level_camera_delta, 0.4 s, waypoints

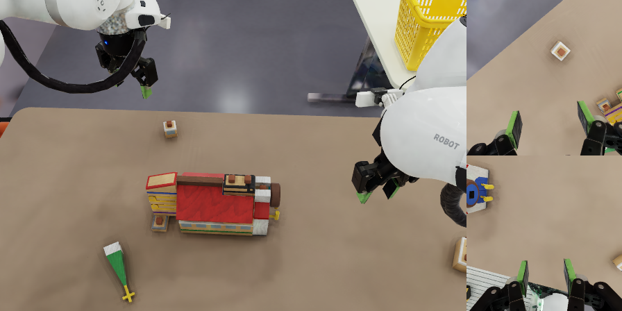R 258 587 381, -10 100 0, 96 9 25, 51. L -233 599 677, -1 100 0, 87 0 -49, 76. Camera 778, 0 78 62, 100 0 0

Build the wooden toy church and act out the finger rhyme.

R588512484498532495501 L500500500500500500499
